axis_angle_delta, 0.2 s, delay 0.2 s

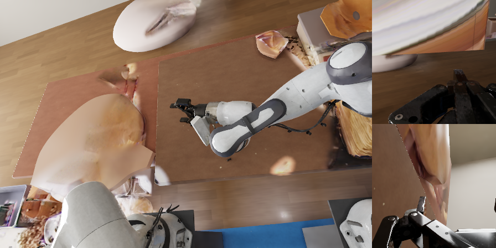R 467 262 109, 32 92 -22, 25 14 96, 88. L 93 757 -68, 92 -39 0, -39 -92 0, 0. Camera -3 -2 856, 46 25 -85, -3 -95 -30

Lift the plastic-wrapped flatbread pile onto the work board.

left position: 4.8 -2.1 -0.8; rotation: 0.99 0.07 0.15 0.5; gripper: 0.0
